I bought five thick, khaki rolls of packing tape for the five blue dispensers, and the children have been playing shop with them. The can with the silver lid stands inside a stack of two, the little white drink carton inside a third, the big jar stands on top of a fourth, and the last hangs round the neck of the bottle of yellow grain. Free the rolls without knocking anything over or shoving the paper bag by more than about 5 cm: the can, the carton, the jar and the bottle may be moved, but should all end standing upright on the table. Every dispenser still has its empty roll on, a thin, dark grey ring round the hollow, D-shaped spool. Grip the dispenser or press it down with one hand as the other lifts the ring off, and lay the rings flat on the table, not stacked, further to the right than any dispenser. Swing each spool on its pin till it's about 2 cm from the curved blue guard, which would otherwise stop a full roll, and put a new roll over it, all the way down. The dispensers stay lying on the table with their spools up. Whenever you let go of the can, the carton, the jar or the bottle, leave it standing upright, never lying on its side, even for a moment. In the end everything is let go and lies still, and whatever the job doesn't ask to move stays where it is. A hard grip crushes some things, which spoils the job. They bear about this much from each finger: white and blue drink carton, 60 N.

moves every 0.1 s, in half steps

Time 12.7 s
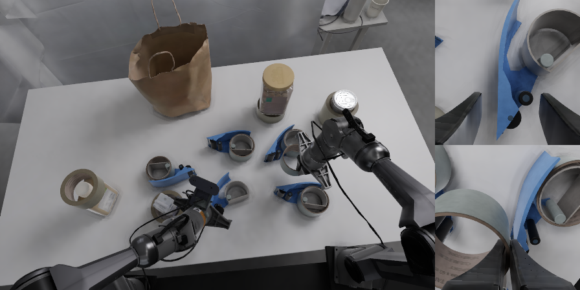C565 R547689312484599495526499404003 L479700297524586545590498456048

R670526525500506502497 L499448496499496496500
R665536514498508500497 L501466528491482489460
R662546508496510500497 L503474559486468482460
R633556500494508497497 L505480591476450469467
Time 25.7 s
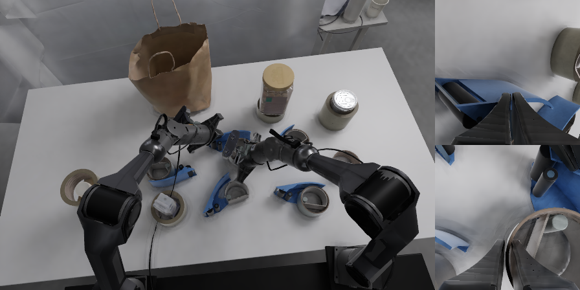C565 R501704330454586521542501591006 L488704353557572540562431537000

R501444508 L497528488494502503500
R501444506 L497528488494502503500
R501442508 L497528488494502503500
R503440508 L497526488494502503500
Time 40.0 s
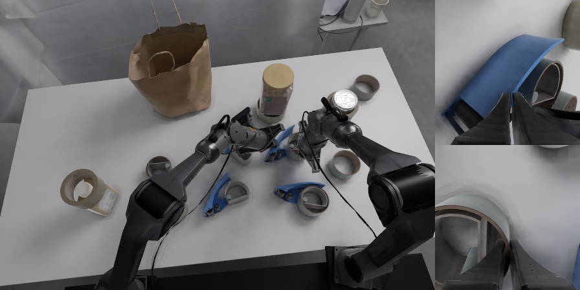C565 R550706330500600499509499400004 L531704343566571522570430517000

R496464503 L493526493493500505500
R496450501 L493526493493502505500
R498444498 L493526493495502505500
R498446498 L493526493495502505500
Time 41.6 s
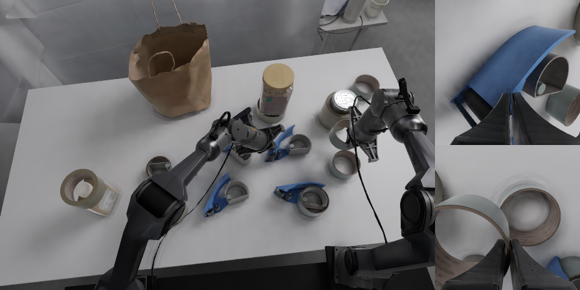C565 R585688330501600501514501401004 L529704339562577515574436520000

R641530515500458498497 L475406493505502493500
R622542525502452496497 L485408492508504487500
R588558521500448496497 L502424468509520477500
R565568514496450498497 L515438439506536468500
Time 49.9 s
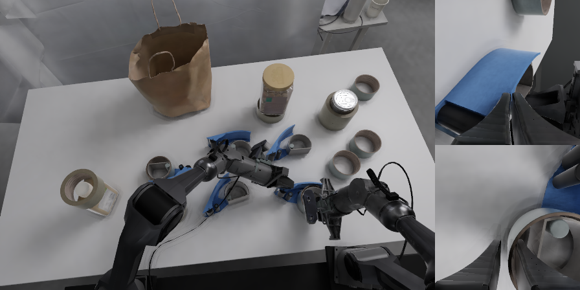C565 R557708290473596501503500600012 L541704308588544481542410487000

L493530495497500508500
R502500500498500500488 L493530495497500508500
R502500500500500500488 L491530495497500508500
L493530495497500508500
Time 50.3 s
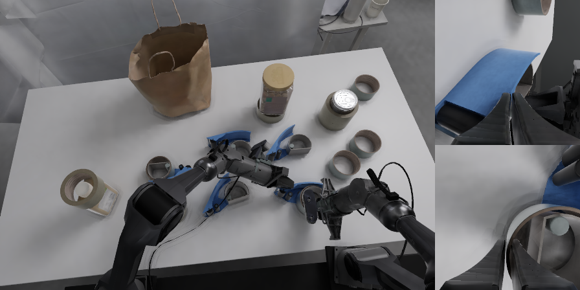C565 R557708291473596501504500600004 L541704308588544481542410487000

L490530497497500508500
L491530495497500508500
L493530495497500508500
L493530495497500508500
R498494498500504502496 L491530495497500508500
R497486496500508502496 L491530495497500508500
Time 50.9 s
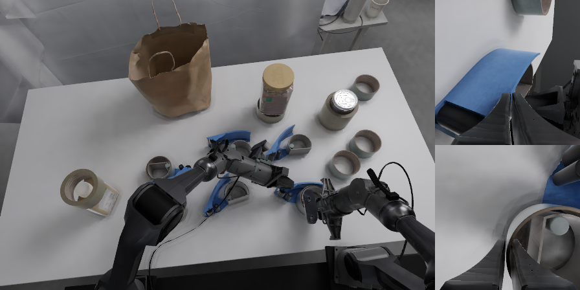C565 R557708291473596502504499600004 L541704308588544481542410487000

R491486493500522502496 L491530495497500508500
R487488490500534502496 L490530497497500508500
R483494490498542502496 L491532495497500508500
R483496492498544500496 L492530497499500508500
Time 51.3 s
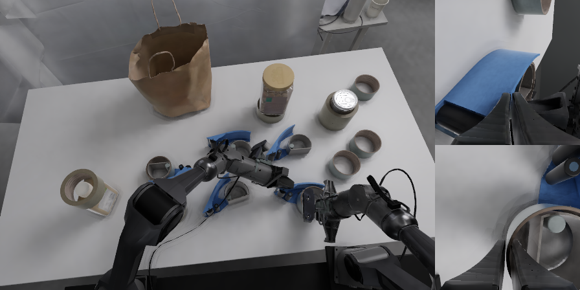C565 R556707289474596506520499598004 L541704308588544481542410487000

R483496494500546502496 L490530497499500508500
R480496496500546502496 L490530497499500508500
R480496498500546502496 L490530497499500508500
R480496500500546502496 L490530497499500508500
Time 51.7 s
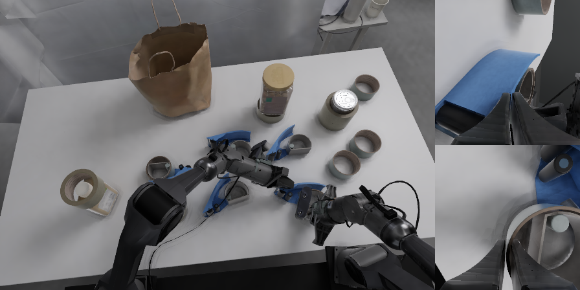C565 R553707287477597511543500590004 L541704308588544481542410487000

R482496502502546502496 L490530497499500508500
R482496502502544502496 L492530497499500508500
R486496502502534502496 L492530497499500508500
R490496503502526502496 L490530497499500508500
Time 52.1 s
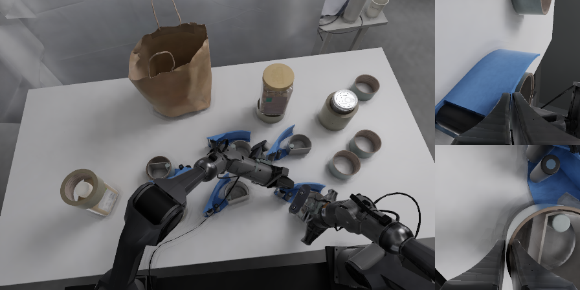C565 R551707286479597515561501579004 L541704308588544481542410487000

R494496503502516502496 L490530497499500508500
R498496504502508502496 L492530497499500508500
R498496504 L490530497499500508500
R500496504 L490530497499500508500
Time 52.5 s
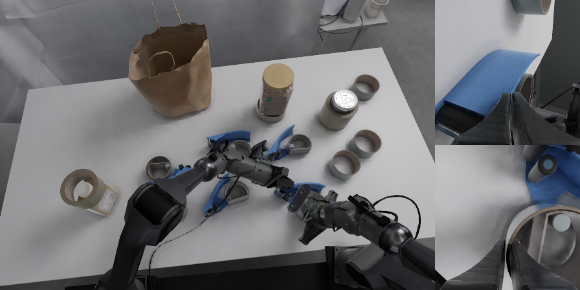C565 R551707286480597516564501577004 L541704308588544481542410487000

R500496504 L492530497499500508500
R500496504 L490530497499500508500
R498496504 L490530497499500508500
R498498504 L492530497499500508500
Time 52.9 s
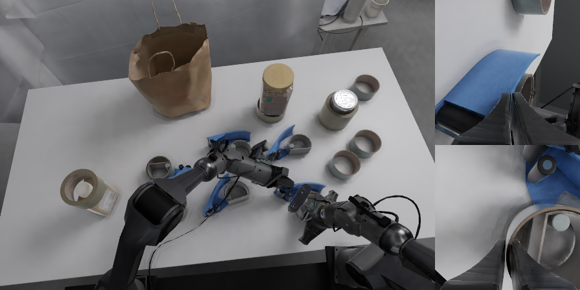C565 R551707286480597516565501576004 L541704308588544481542410487000

R500498502 L490530497499500508500
R500498504 L490530497499500508500
L490530497499500508500
L492530497499500508500
L492530497499500508500
R500490504 L490530497499500508500
R501480506 L490530497499500508500
R501464506 L490530497499500508500
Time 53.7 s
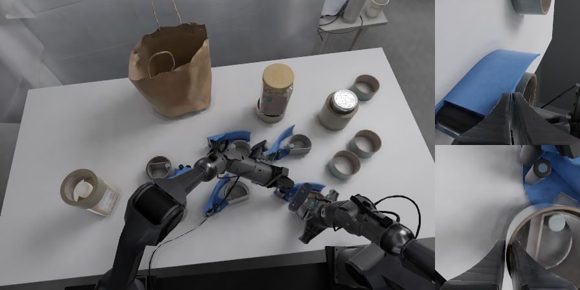C565 R551705287479596517565501576004 L541704308588544481542410487000

R502452502 L490530497499500508500
R500446500 L490530497499500508500
R500446500 L490530497499500508500
R500444500 L490530497499500508500
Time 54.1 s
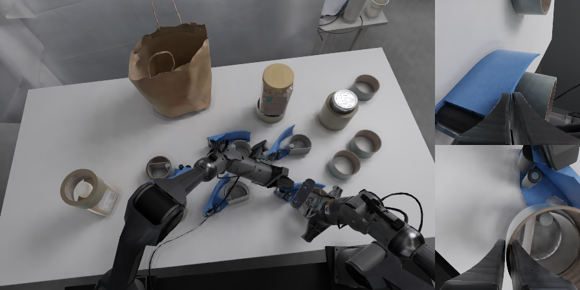C565 R551697287479596517565501576004 L541704308588544481542410487000

R502442500 L490530497497500508500
R504444500500502500497 L490532497499500508500
R506448499 L490530497499500508500
R528470499499520496497 L490530497499500508500
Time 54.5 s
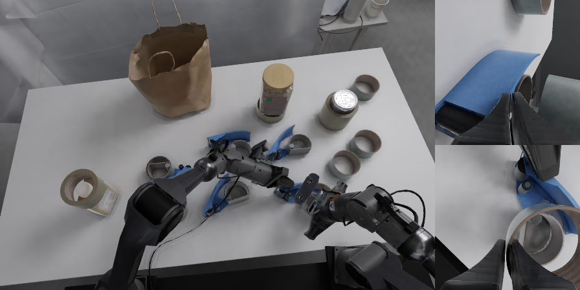C565 R551688287478596518566501575004 L541704308588544481542410487000

R548490504499538494497 L490530497499500508500
R575508509499562494496 L494514497499500508500
R593518511499580494497 L498498498497500508500
R596532506497584496497 L492474499497500508500
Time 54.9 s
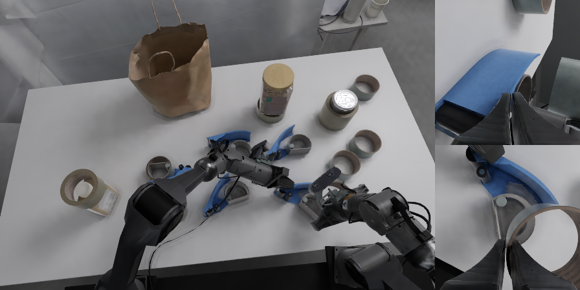C565 R561688289487596526587498549004 L541704308587545481543411489000

R591538501497584496497 L486454502499500506500
R583550498494582499497 L463432508
R577560499494584501496 L444410513
R561560499496572501497 L412398513506498503500
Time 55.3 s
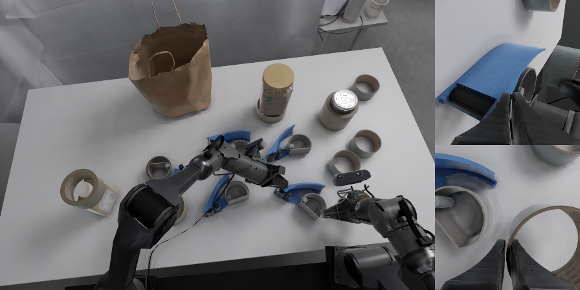C565 R574696288500596527600499504004 L535701309584551481550414489000

R549556498496560503497 L390392509507496507500
R531554498496538501497 L361408499512496518522
R516556498496520501497 L342422493517494526522
R506550499498506500497 L330432489522492533515
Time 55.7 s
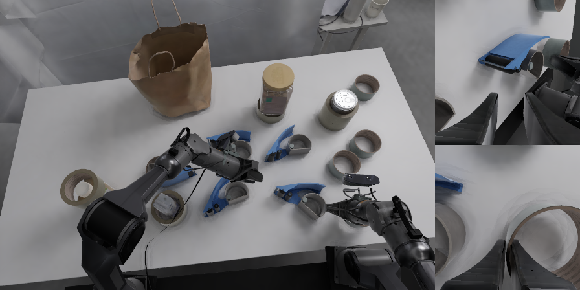C565 R578704288504597525599501483004 L512691310577562488561422486021

R504540499 L326438491526492537500
R502524498 L324438490529490540500
R502514496 L324438492531488542500
R503508494 L322438490531482544500
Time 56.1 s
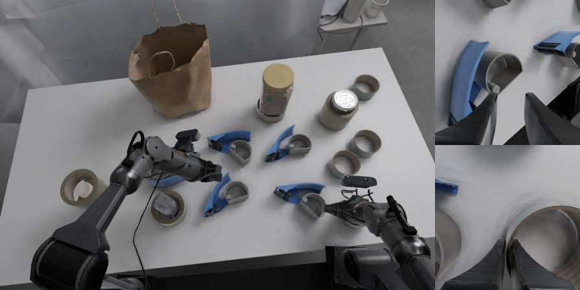C565 R578707288504596526598501482004 L482685310560580503578442478022

R503508492 L322438488529478546500
R503508492 L323438484527470546500
R503508492 L323440482525464543500
R503506494 L321442482523456541500
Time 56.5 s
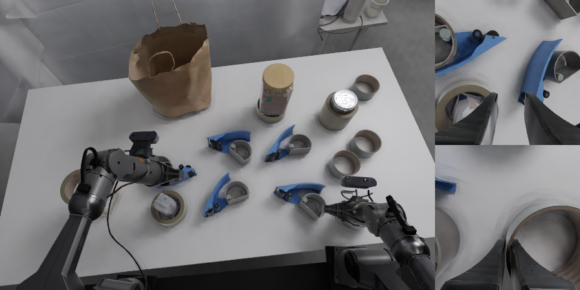C565 R578708288504597526598500482004 L452678309536591522593467484022

R500504496 L321444482523450539500
L321446480522442537500
L323446478520438535500
L343450479519440528500
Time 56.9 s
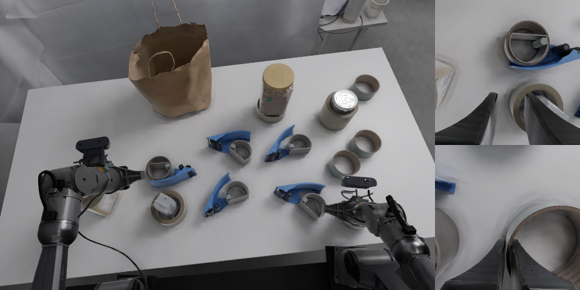C565 R578708288504597526598500482004 L423672306507593536599488511022

L364454479517446524500
L401462484516460518500
L431470489514470514500
L463474493511480507500
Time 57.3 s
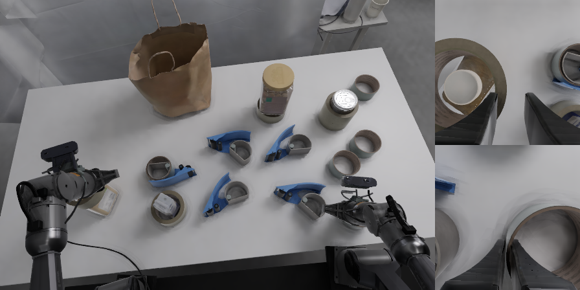C565 R578708288504597526598500482004 L407670304490591539596498529022

L482474496510488503500
L492474497510492501500
L494474497510494501500
L496474498510494501500
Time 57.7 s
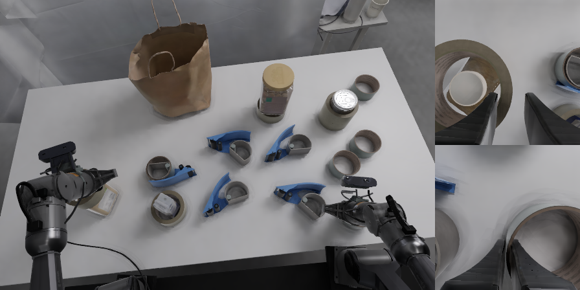C565 R578708288504597525598500482004 L406670304489591540595498531022

L497474496508494501500
L498478498508496501500
L498484500
L498490500
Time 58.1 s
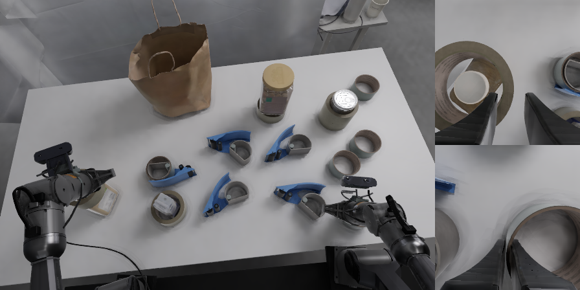C565 R578708288504597525598500482004 L405668304488590542594497533022

L500494500
hold
hold
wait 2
R500500498498500500514 L498508500
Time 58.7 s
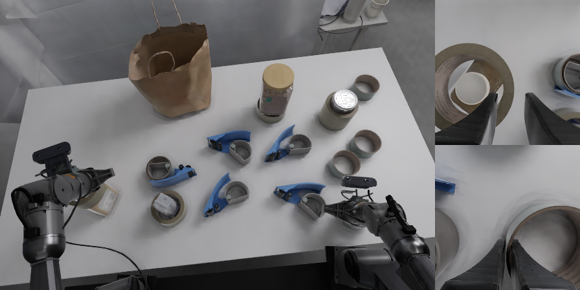C565 R578708288504597525598500482005 L405667304487589543594497533022

R500500498498500500514 L498516502498500500500
R500482496498500500511 L497526506
R498460502 L497534508
R496434501 L495542511
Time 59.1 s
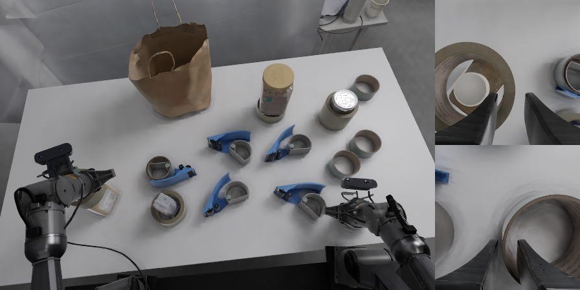C565 R579707285506598521598498482017 L405669304487589543594497533022

R494414501 L494548513
R495420509506500503500 L494550513
R494434517506500503500 L494548513
R499446556510498501540 L495544509
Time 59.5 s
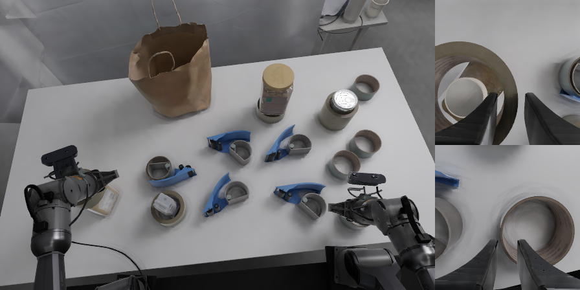C565 R580697286507597523598497482024 L404676306487589543594497533022

R503448593514496502540 L497540508
R506446636516496502540 L497530506
R510442666520496502540 L498520504
R512440683524496505531 L500514502
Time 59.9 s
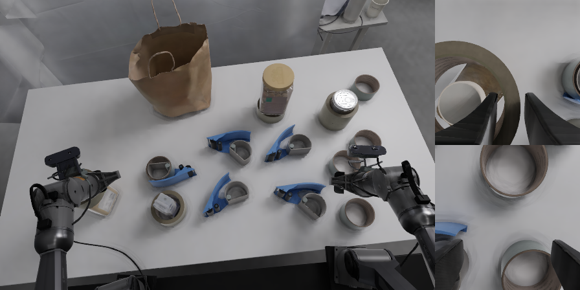C565 R581691306507596526599497485084 L404679306487589543594497534022

R513438687526496505515 L500512502
R513440687526494503500 L500512500
R513440687528492501500 L500512500
R516442683528492501500 L500510500498500500479
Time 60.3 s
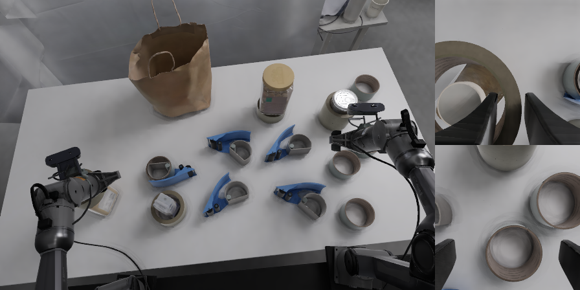C565 R584685334505594535599498489093 L404679306487589543594497534018

R516442681530492500500 L500508500498500500479
R515444661530492502500 L500506500498500498486
R511446640528494501500 L500506500498500498486
R507458604524496503500 L500490498498500500486
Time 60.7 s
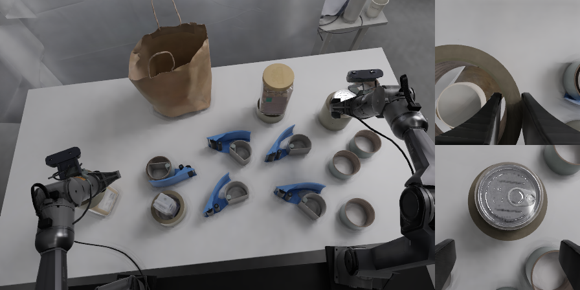C565 R587681358504589545600499493093 L404679307487589543594497534015

R504468579520500504500 L502476498
R502472549514500504500 L500458498
R500472530512500503500 L500440498
R500470520512500503500 L500432502
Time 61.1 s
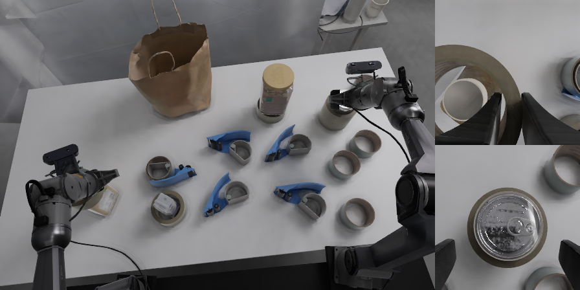C565 R587682364503588547600499494093 L404676306488591540594498534015

R500470516510502503500 L500432502
R500470516510502503500 L500452502
R500470516510502503500 L500466502
R501476512508502503500 L500476502
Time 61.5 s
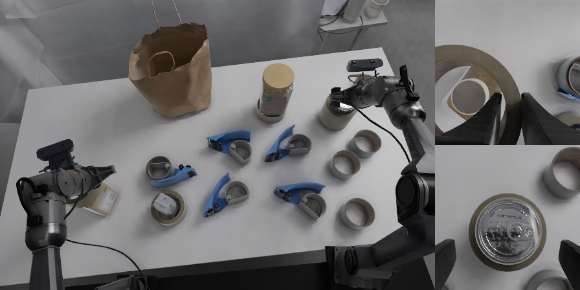C565 R587680365503587549600500494093 L404671306488591540594498534015

R501484508506502501500 L498478502
R501488504 L498478502
R500490502 L498478504
R500492502 L500482502
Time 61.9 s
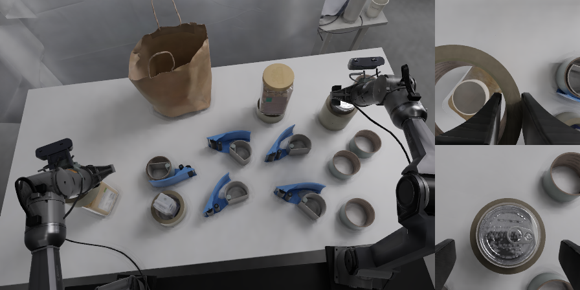C565 R587679366503586550600501493093 L404670306488591541594498534015

R500496502 L500486500
L500492500
L500496500
hold
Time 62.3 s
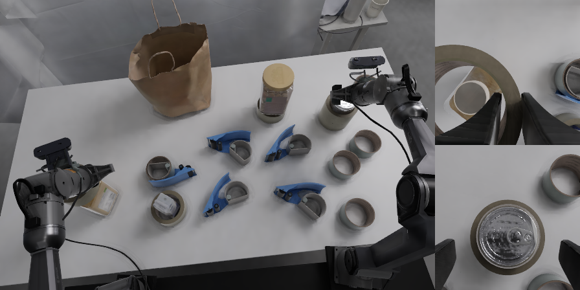C565 R587678366503586551600501493093 L404668307487590542594498534015

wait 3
R502506502 L518496498498514502490
R503512508 L537492496493526505490
R503522510 L577496495489554511490
R503532512 L613502496486576514490
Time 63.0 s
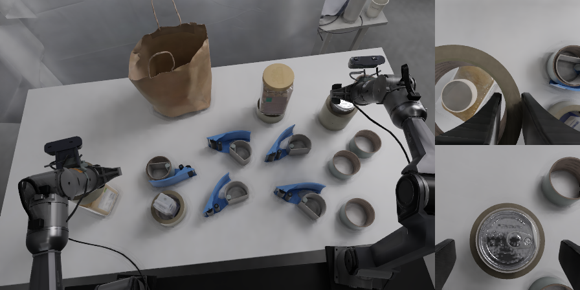C565 R587679367503585552600501493093 L412668307492591541599501516015

R500542514 L644516493484592514490
R500550514 L658524493482598512490
R501554510 L668534490483592504490
R501556506 L673544489482584498490
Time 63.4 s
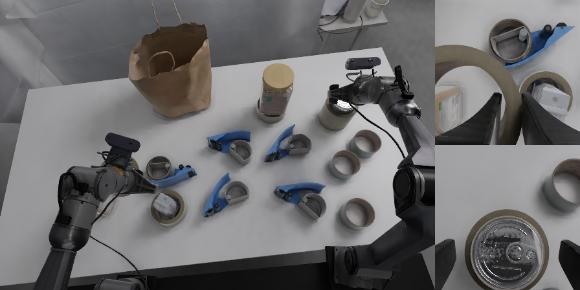C565 R588684370503585553600501493093 L438671306507594533593506464015

R500552502 L677552485479570487490
R498548500 L681554486478562481490
R499536496 L683550484481552475490
R499528494 L684548482483548474490
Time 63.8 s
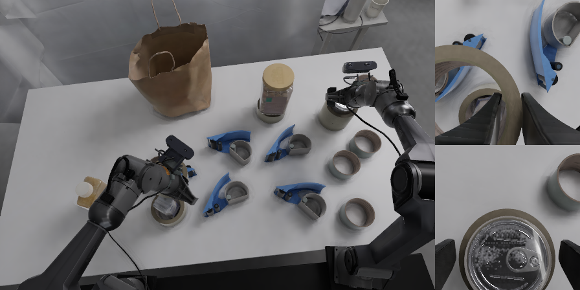C565 R588688371503585553600501493093 L467679304525595516575491434015

R501520494 L684544480487544474490
R501520494 L684540480491542477490
R499520492 L663536484494536479490
R499520492 L643534487498530482490
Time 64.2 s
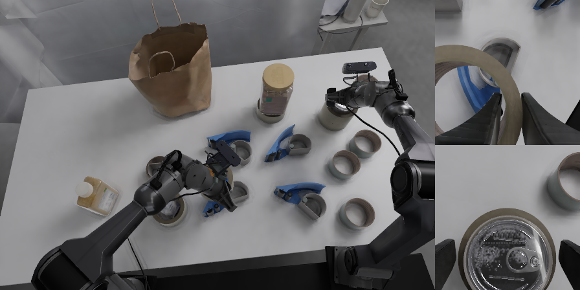C565 R588689371503585552600501493093 L495686301538592504556480420015

R499516494496498501463 L602532490499522488490
R500510496498498500463 L571530493501514492490
R498504498500498500477 L539520495501508494490
R500502498500500500487 L521512496
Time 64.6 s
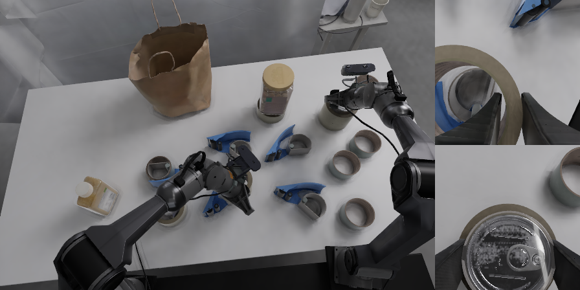C565 R587690371503586551600501493070 L505690301542591501549479415015

R500490500500500500487 L512506497
R500476502500500500487 L509506495
R500462502 L507506495
R500450504 L507506495
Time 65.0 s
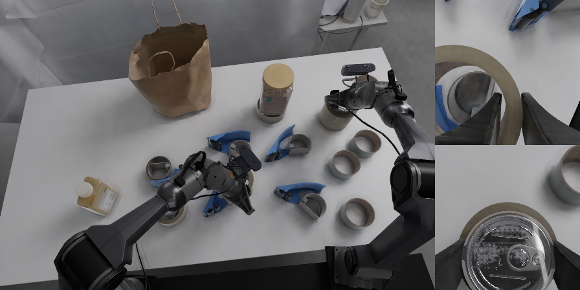C565 R587690370503587550600501493070 L506690301543590502548478415015

R501436508 L507506495
R501424510 L504506497
R501416510506500501490 L500504496
R501408510508500501490
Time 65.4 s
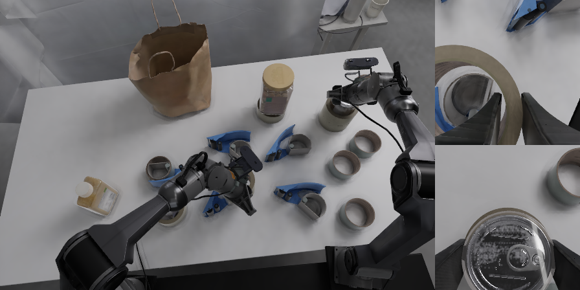C565 R587684370502588547600501493070 L507691300543590501548478415015

R501402508510500499490
R501400508510500499490
R499398506510500499490
R499396506510500499490
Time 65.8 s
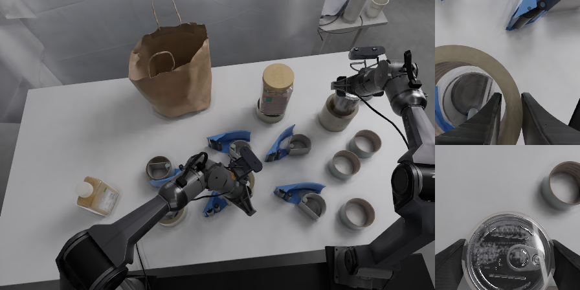C565 R588675371502588547600501494070 L506691300543590501548478415015

R500402504510500499490
R500408504510500501490
R500428504510500501490
R500446504510500499490
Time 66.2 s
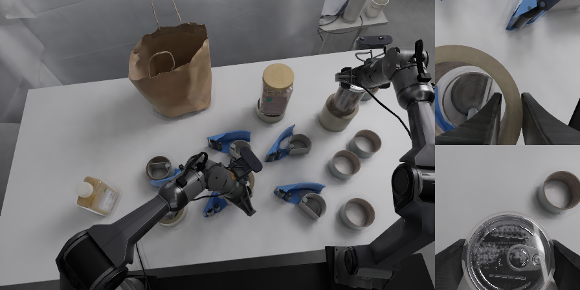C565 R588667371502588547600501494070 L506691300543590501548478415015

R500458504510502499490
R500460504510502499490
R500460504510502501490
R500460504510500501490
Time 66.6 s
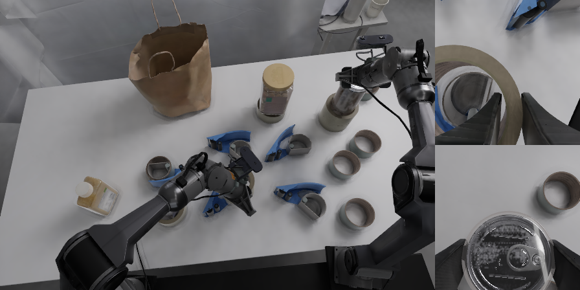C565 R588666371502588548600501494070 L506691300543590501548478415015

R500464504508500499490
R500474504506500499490
R500486502
hold
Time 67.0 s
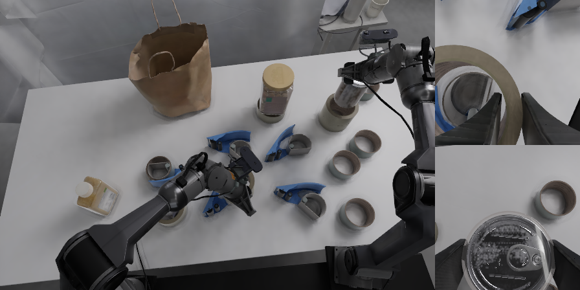C565 R588662371503586551600501494070 L506691300543590501548478415015

hold
hold
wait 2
R522496503501504494490 L496508498
R546492506504508486490 L495516493
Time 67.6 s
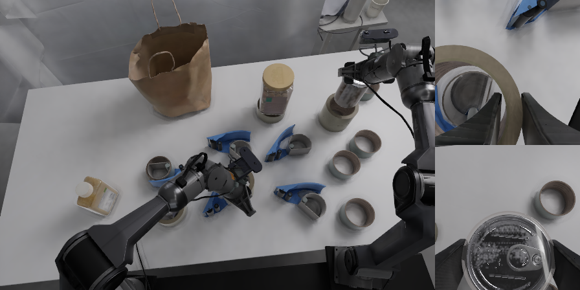C565 R589661371504586551600500493070 L506692300543590501548478415015

R584492508505516478490 L495520493
R616496510505522472490 L496520498
R617514512505526478490 L500518500
R607532511502528486490 L500518502
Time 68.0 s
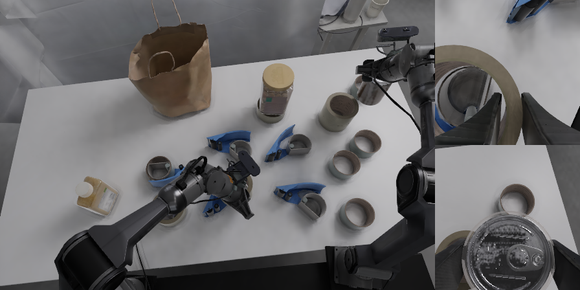C565 R604661372519584551598489481070 L505695299543590501548478415015

R589574511500534504490 L500518502
R579608510500538516490 L502518502
R567624508501538522490 L502520498
R558624507501538524490 L502520496
